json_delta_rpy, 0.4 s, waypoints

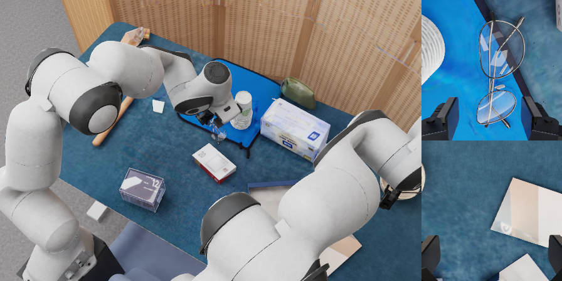R 505 -463 288, 0 -2 -100, -100 3 0, 85. L 588 102 82, 18 12 -98, -91 39 -12, 50. Camera -118 -309 1319, 43 26 -86, 52 -86 0

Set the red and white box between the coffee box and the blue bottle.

{"right": {"rotation": {"roll": 0.1, "pitch": 0.0, "yaw": 0.0}}, "left": {"position": {"x": -123.1, "y": -75.2, "z": 25.4}, "rotation": {"roll": -7.4, "pitch": 10.8, "yaw": 7.3}}}
